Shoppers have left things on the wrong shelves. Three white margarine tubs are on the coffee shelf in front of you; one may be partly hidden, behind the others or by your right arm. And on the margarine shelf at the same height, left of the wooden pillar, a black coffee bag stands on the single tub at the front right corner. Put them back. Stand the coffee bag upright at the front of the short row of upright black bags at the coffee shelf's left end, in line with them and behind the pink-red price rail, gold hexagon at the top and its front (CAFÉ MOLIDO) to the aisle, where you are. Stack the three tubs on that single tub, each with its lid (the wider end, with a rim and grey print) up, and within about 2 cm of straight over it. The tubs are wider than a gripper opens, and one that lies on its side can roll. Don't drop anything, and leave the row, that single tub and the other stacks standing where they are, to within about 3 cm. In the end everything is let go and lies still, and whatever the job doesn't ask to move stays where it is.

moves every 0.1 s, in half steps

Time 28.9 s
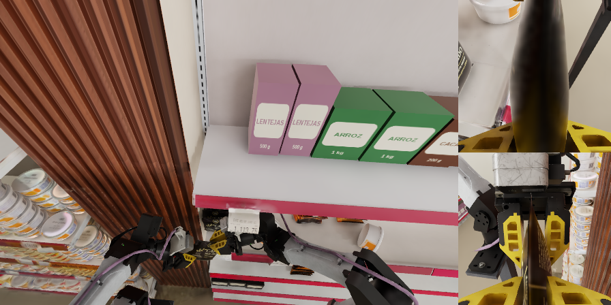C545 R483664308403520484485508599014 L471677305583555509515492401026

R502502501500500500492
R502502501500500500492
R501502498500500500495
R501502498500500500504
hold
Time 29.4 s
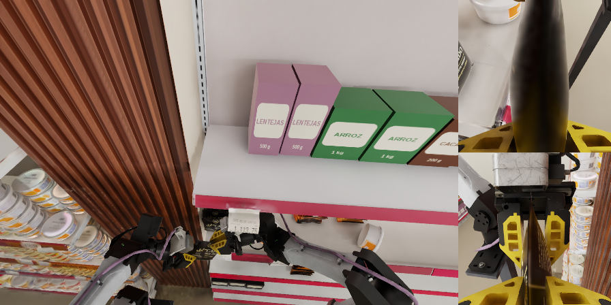C545 R483664308403520484485508599013 L471677305583555509515492401026

hold
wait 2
L500502500498500499532
L500502500498500499532
L501502498498500499520
hold
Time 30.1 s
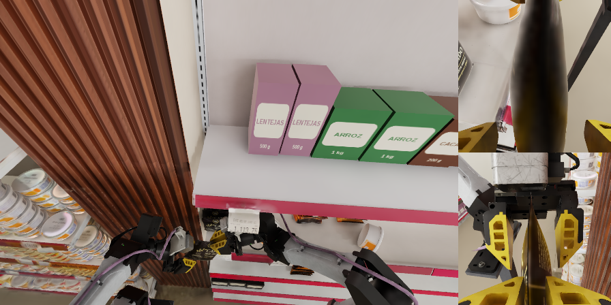C545 R483664308403520484486508599013 L471677305583555509515492401056

hold
hold
L491496489498504499538
L480492477496508501538
L459476476498508499521
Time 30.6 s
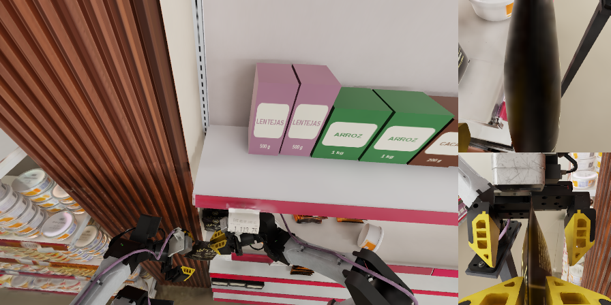C545 R483664308403520484486508599013 L469678304583555508515491402093

L445456480503506499500
L448448485505506497500
L458454480501510498500
R501522511500504487500 L475468479499510497500
R501544521500510475500 L484474484499506497500
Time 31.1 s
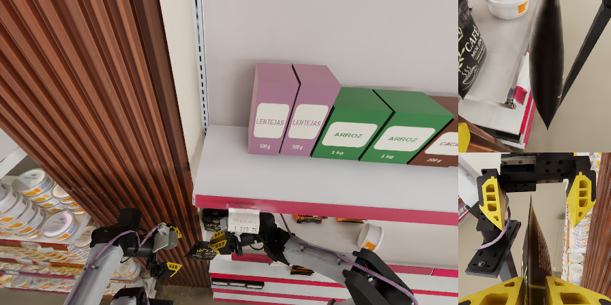C545 R483666308404522485487509599013 L459671305582556510517493402094

R496562539502514463500 L494482486
R489566553504518455500 L497482489
R489558560505518451500 L501484492
R496556558504516449500 L500484494
R508542553508512450500 L500486494
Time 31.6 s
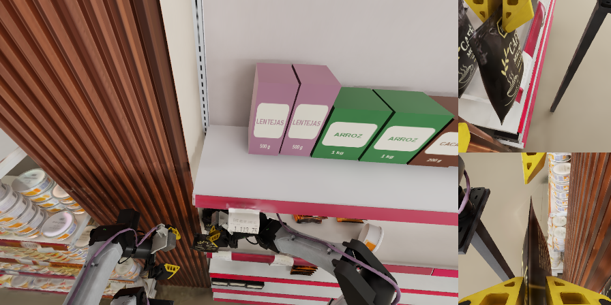C545 R481675319411545496500510600013 L459671304583556509516493401094

R518532550512510451500 L501486496
R521522532510504463500 L501488496
R519526525509502471500 L501492498
R516532522507502477500
R513532525508502482500
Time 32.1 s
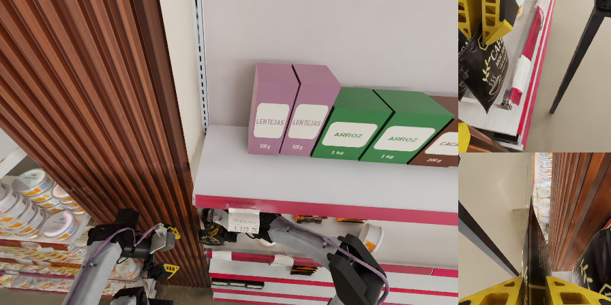C545 R483681325421561502505504600013 L459669303583555509515493401094

R510520526509502486500
R507508525509500490500
R502502520506500494500
R501504515504498495500
R503508509
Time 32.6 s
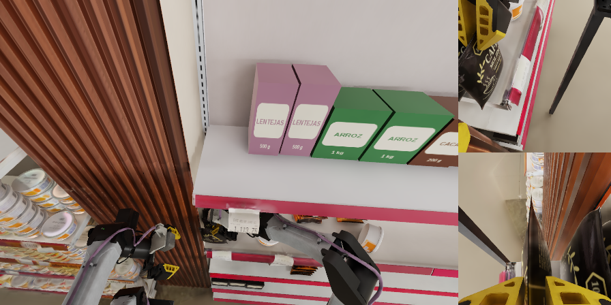C545 R484684328424565505507501600013 L459669303583555509515493401094

R503510509
R504510508
R504510508
R503510505
R503510505
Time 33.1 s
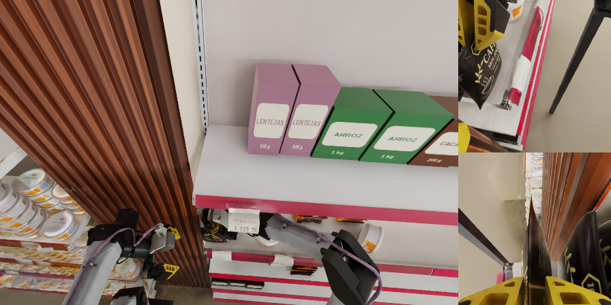C545 R483684328424564505507501600013 L459669303583555509515493401094

R503510503
R504510501
R504510499
R507510498
R507510498
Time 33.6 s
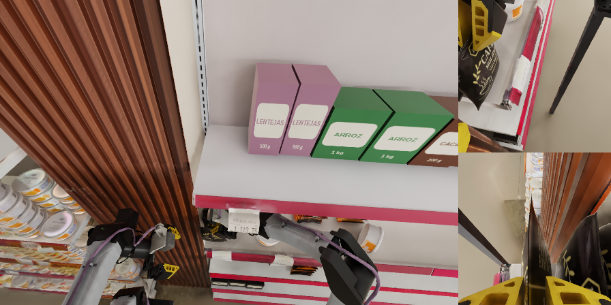C545 R483684329423564505505499600013 L459669303583555509515493401094

R507508498
R507508498
R507508498
R507508498
R505508497
R505508497497502497518
R505508497497502497518
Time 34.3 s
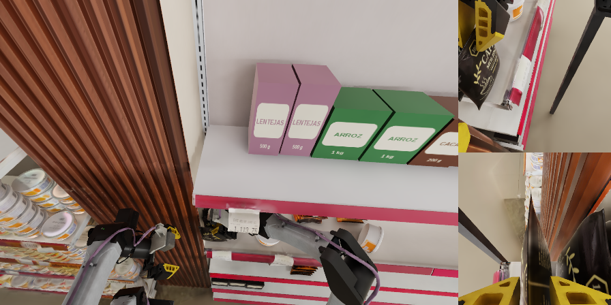C545 R484686329425566505506500600024 L459669303583555509515493401094

R503506499497502497512
R494490498
R489482496504498508500
R488480498504498508500
R485470501504498514500
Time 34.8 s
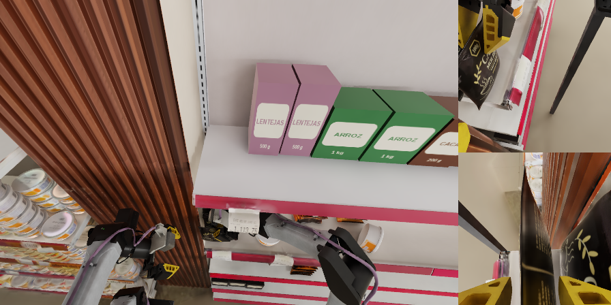C545 R485688329427568504507502600030 L459669303583555509515493401094

R482460505506498521500
R480436504505500537500
R478412503505500550500
R501392498503506556500
R521376499502512558500
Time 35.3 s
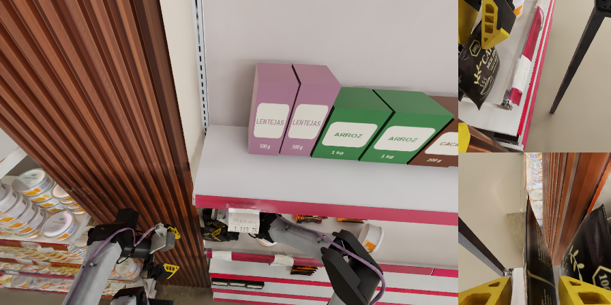C545 R485683329417555506510504599030 L459669303583555509515493401094

R521392499504510547500
R535414495500512532500
R549440491496516518500
R564460483493518508500
R574468486492524504500
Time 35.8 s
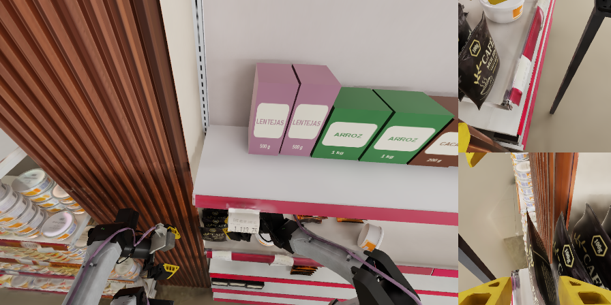C545 R496672327411543515520507598030 L459669303583555509515493401094

R580482488490526499500
R576494491489526494500
R579504496488528492500
R582508499488532492500
R578510500488530492500
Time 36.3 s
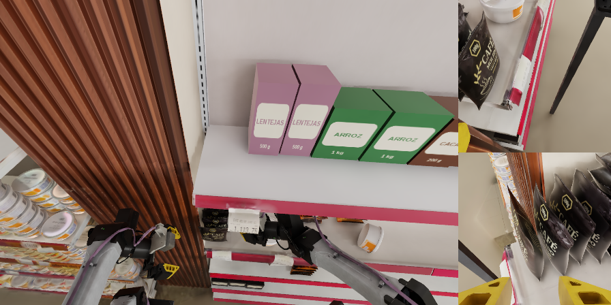C545 R512672326417548528537511592030 L459669303583555509515493401094

R581508503488532492500
R582508507490534493500
R576508506490530493500
R580510505490532493540
R584510508490534493540
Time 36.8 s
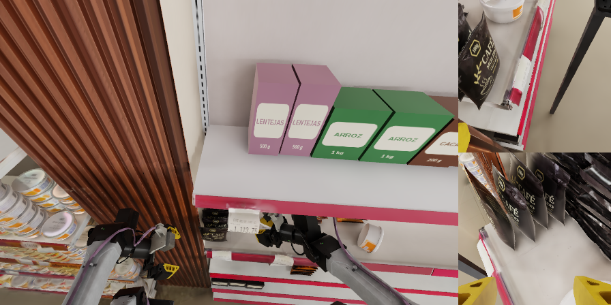C545 R527674328426553542556513582060 L459669303583555509515493401094

R578510504492532493540
R579510502492534493524
R582512499492534493514
R578512500492532493500
R580512499490534493500
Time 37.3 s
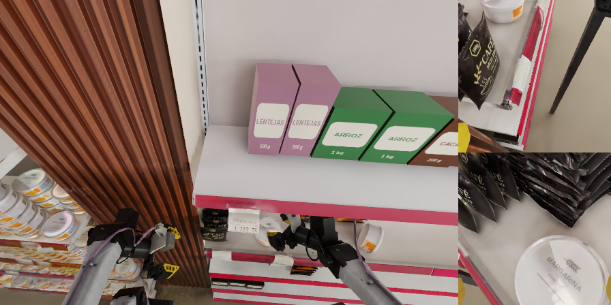C545 R544675329440558555573513567093 L459669303583555509515493401094

R582514495490534493500
R578514494492532493500
R581514490492534493500 L504502506499498502500
R583514491492536493500 L509506511497494503500
R578512492492534493500 L510506514496494505500
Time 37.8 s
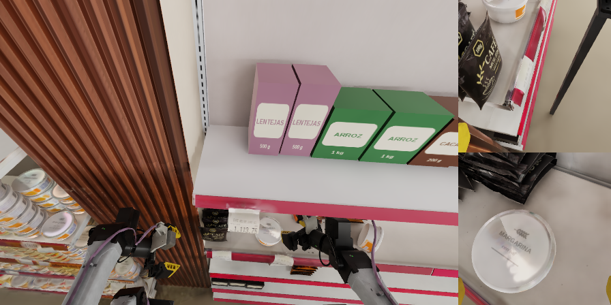C545 R560678329457563564587512547093 L460669305583555510517492402094

R576510491492532493500 L527512515498494508500
R575510490492532493500 L539518515498494512500
R579510490494534492500 L555522518498490514500
R581506488494534492500 L561526526497480516500
R580506488494534492500 L569528539500470515500
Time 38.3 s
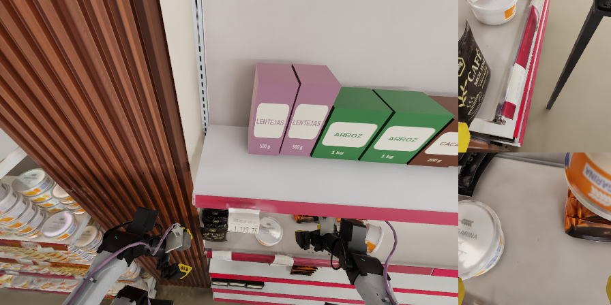C545 R577680328475568569596511524093 L470671303580560506513492401094

R577506489494532492500 L575526547503462511500
R555502492499522491500 L556518549504462508500
R551500493499520491500 L557512552508458502500
R552498494499520491500 L564512548510458501500
R557498493499522491500 L572516536510462501500
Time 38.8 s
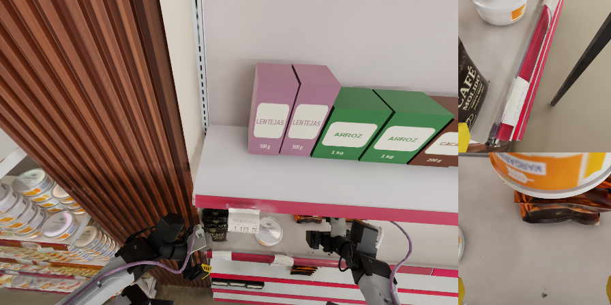C545 R589681327490571570599508507093 L484675304575565513524492403094

R559498492499522491500 L577514535513460498500
R561498492499522491500 L578510538516454495500
R557498493497522491500 L572506538518454491500
R559498494497522491500 L577504535519452487500
R563494495499524491500 L579504536519450485500
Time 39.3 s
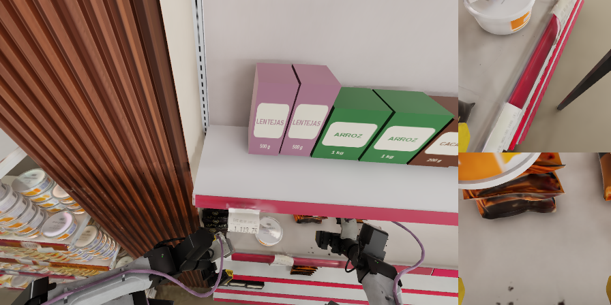C545 R600683324503573568599505490093 L500681303569567526539496408094

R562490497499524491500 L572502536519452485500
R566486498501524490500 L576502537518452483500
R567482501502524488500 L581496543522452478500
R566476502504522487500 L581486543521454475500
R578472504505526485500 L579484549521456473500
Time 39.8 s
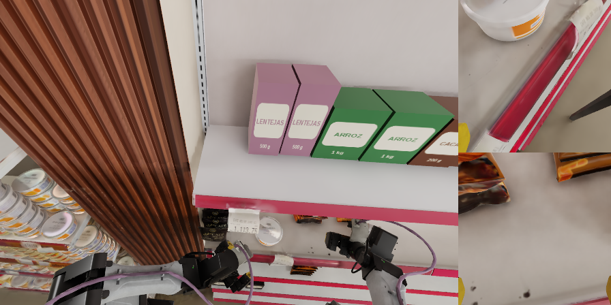C545 R611686321515577562597502474093 L513691305561567542555502417094

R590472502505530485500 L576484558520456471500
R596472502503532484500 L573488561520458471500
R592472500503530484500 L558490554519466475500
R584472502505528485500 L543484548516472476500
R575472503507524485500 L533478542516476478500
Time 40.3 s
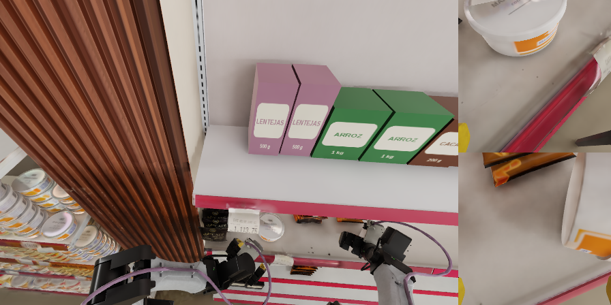C545 R625687318530578555590496457093 L523696312557560556568502427094

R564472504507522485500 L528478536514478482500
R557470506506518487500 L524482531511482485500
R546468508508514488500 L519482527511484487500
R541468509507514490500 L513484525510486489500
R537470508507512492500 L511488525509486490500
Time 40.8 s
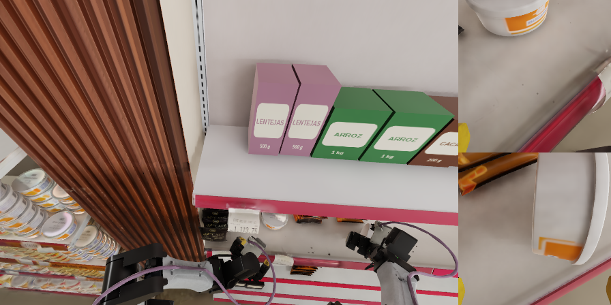C545 R632687317536578551586493449093 L527697314556558559572501430094

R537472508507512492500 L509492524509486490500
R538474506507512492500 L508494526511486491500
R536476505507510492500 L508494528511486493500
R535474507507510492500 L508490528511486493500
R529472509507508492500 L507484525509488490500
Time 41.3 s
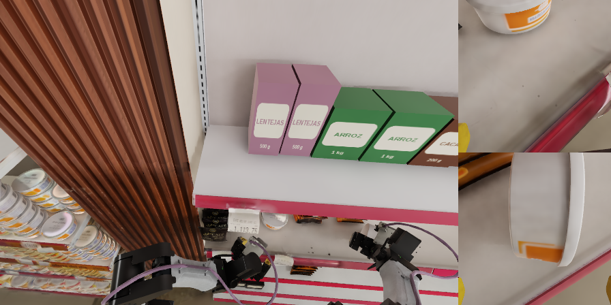C545 R635688316539578548583492446093 L528699316555558560573502432094

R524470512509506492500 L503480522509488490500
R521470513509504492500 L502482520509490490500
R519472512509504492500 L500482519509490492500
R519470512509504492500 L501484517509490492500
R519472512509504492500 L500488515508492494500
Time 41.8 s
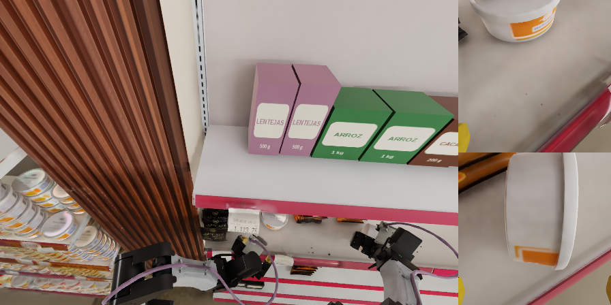C545 R636687316540577549583492445093 L528697317555555563575502434094

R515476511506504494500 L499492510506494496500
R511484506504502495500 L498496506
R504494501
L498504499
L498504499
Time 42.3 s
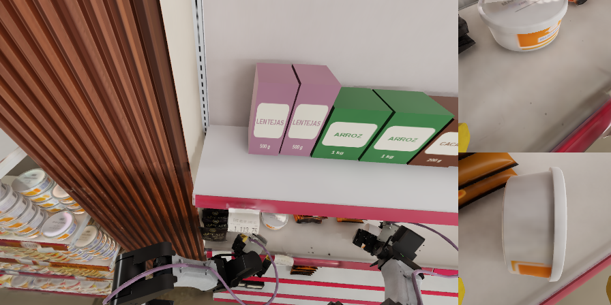C545 R638684318543575551582491444093 L529696319555552566576501435094

L496506499
L499504497
L499504497
L499504497
L499504497
L499504497
R508506509502502501500 L499508508499488504500
R517510518503504499500 L503510518498476506500
R527528534503506499500 L522506530500464506500
R534540545503506499500 L540494538503458503500
R534542545503506499500 L547488543506454502500
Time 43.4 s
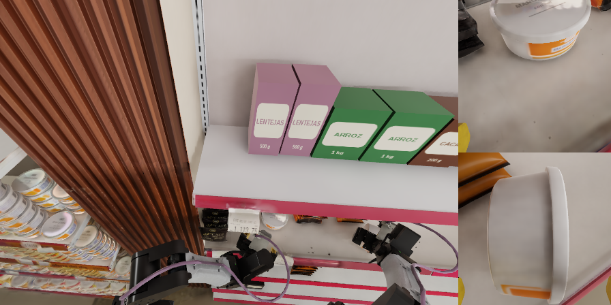C545 R642690321543576548581492441093 L534697325542553574586502449094

R529532539 L541492536506456502500
R522514530506502496500 L519498525505466504500
R516502522506500496500 L509500518504472506500
R510500516 L508500515506476506500
R505502512 L517496514507478504500
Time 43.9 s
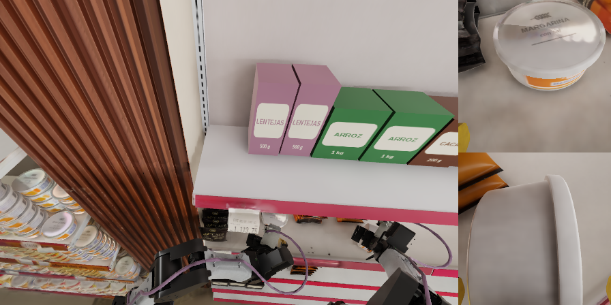C545 R645694324545575549580492440093 L541697330528551582594502466094

R503504511 L515494511506482502500
R501506509 L508496507505486504500
R500506506 L505494504503490503500
R498506506 L508494502503492503500
R498504506 L512494502504494501500
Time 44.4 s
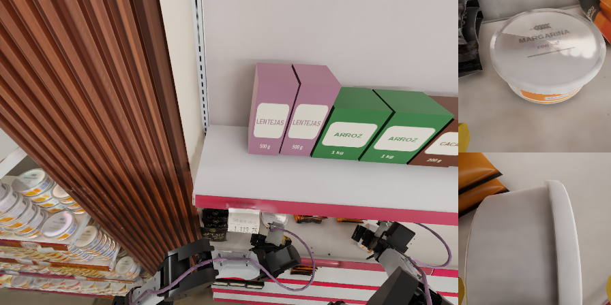C545 R646694325545575549580491440093 L544696333523549584596501473094

R498506506 L514494502504494501500
R496504505 L513496500504496501500
R497502503499500502460 L507496498503496503500
R499500502499500502460 L503496497503498503500
R500500500499500502460 L501496496503498503500
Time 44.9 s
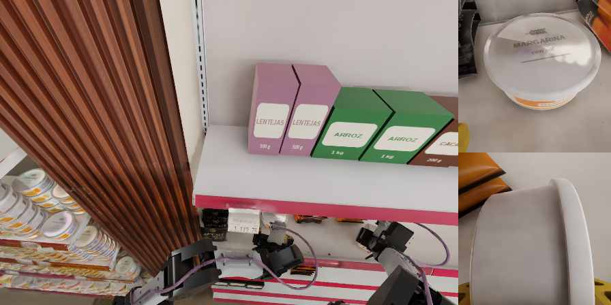C545 R645694326544575549580492441051 L546696333522549584597500474094

R500500500498500499460 L501496496
R501500498498502499460 L501496496
R501500498498502499460 L501496496
R501500498498500499460 L501496496
L501498496
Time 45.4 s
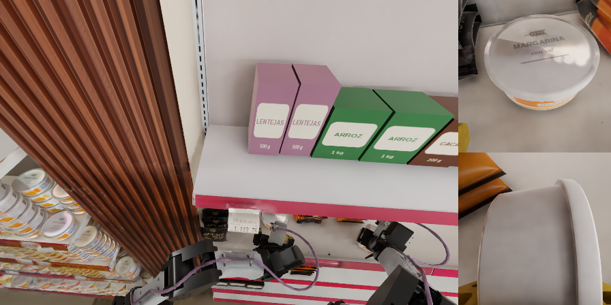C545 R645694326544575549580492440048 L546695333521548585597501475094

hold
hold
hold
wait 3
L506508506
L511518512501502498500
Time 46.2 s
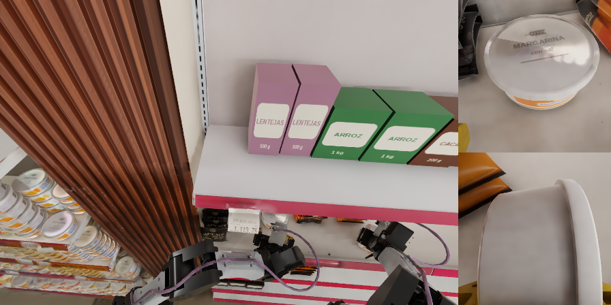C545 R645694326544575549580492440048 L547696333521548585597502475094

L514534528
L514542536
L514540540500504500500
L514530540
L517520533499506497500
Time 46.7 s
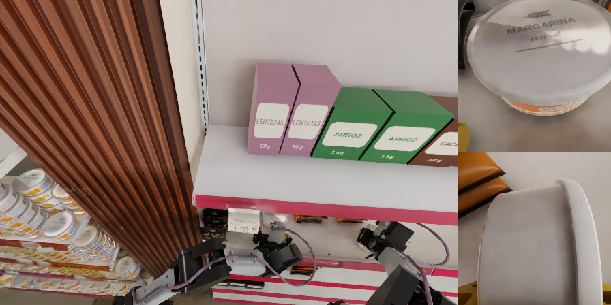C545 R645694326544575549580492440048 L547705338519548586597504476094

L519510521499508496500
L517506518499508497500
L515504519497508497500
L514504523497506497500
L511506525497506497500
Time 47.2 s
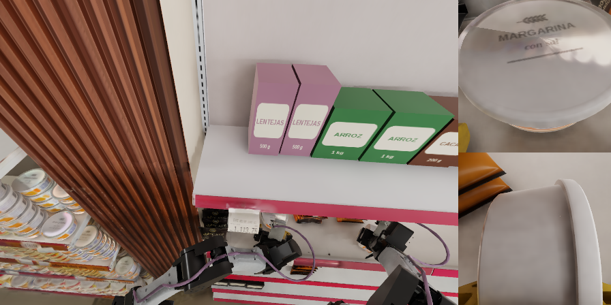C545 R645694326544575549580492441048 L549706342520547586597503476094

L512508523
L512508516498506499500
L510504514
L509502511
L510500509
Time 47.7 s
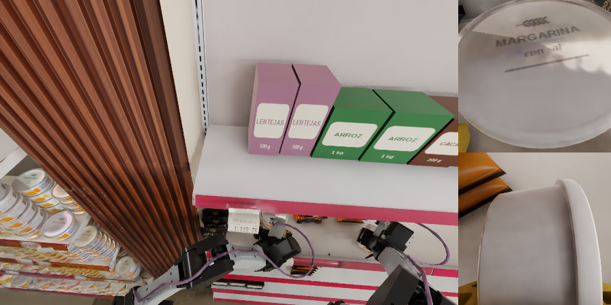C545 R645694326544575549580492441048 L549707344520547586597504476094

L508500509
L508500507
L506502506
L506502506
L504502506
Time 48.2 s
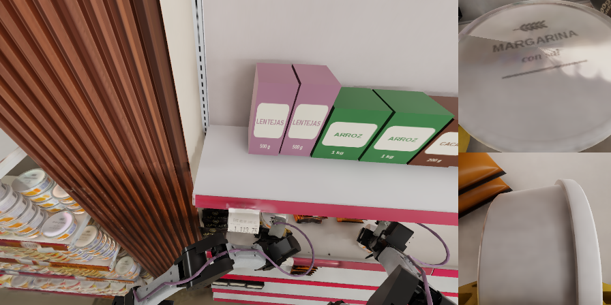C545 R645694326544575549580492441048 L550706344521547586597503474094

L503502503
hold
hold
hold
hold
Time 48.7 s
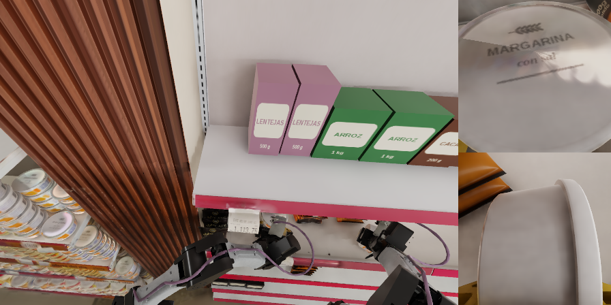C545 R645694326544575549580492441048 L551706345523548585596502473094

hold
L498504508
L498506514
L498506514
L501504517
L505498516
L508494513
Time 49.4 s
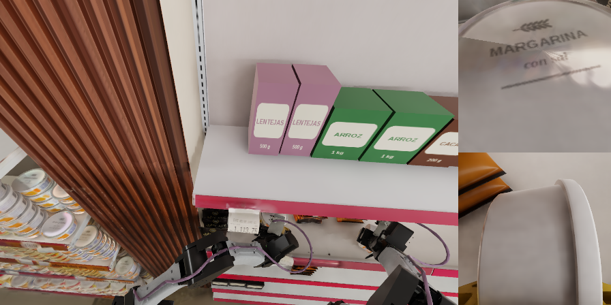C545 R645694326544575549580492441048 L550708347522548585596503473094

L510492516
L508492515
L508494515
L506494514
L503496511
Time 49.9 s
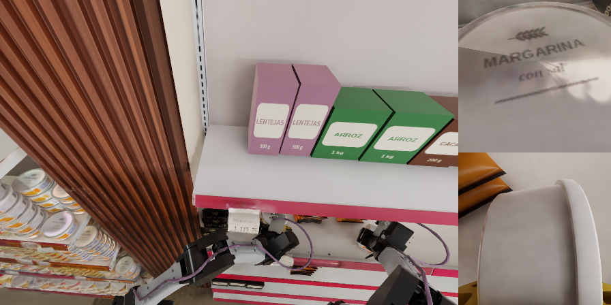C545 R645694326544575549580492441048 L551708349522548585596503473094

L501496509
L502496507501498498488
L502496507501498498488
L502496507501498498490
L500496506501498498490
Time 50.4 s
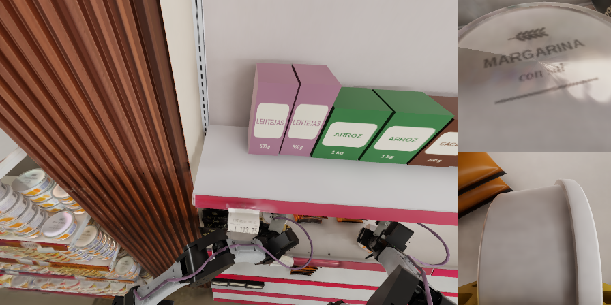C545 R645694326544575549580491441048 L551708349523548585596503473093

L501496504501498498490
L499496502
L499496502
L499496502
L499496502
L499496502
L500496500
L500496500
hold
hold
L499496502
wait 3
R497494497499500504490 L497488497499498502490
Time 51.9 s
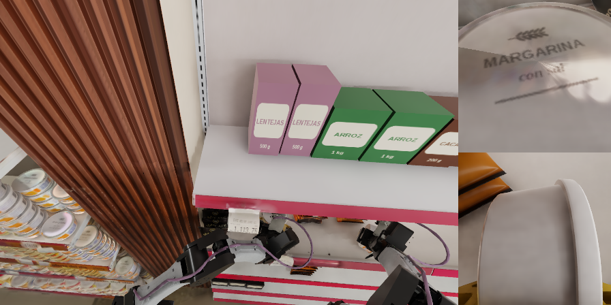C545 R645694326544575549580491441048 L551708350522548585596503473093

R494488494496500505490 L496482494
R493466496 L494452473499502502490
R494446500499500502490 L492424453501506503490
R498446506 L491422449501508504490
R506446514510498495490 L494424452502508501490
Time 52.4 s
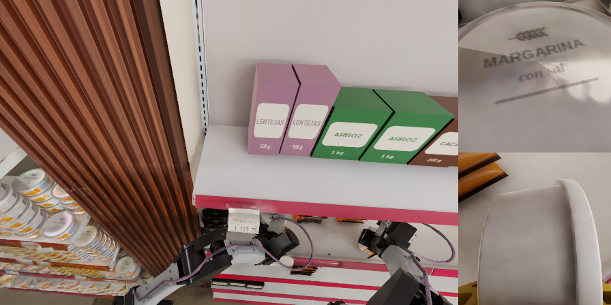C545 R644692323542580543579491440048 L549706346520552583596507472093

R508452520515498492490 L502428463504506495490
R510456522515498492490 L498440472504504493490
R511452525518498491490 L495446475504504493490
R513450525518498491490 L495446475504504493490
R513448525518496491490 L501442477507504492490
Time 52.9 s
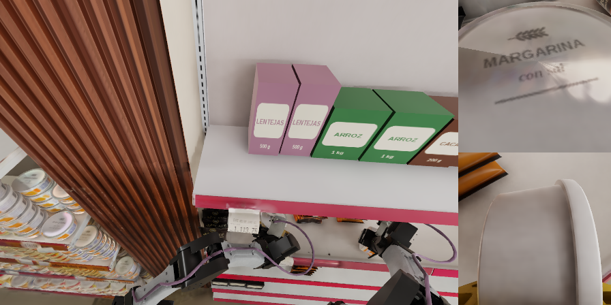C545 R643692322541581542579491440048 L547705342521553582595508470093

R512450527518496491490 L506438481507504490490
R512450527518496489490 L509438486506504489490
R512452529518496491490 L507438490506502489490
R512452527518496491490 L507440492507502490490
R513458525516498490490 L507440492507502490490
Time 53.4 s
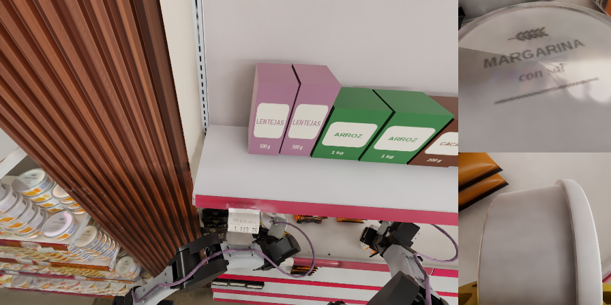C545 R644689324543579544579490440048 L548703341522553582595508469093

R508470520513498494490 L506444494506502489490
R504486514509498497490 L508456496505502491490
R503494509 L504478499504500495490
R502496507
L497510501
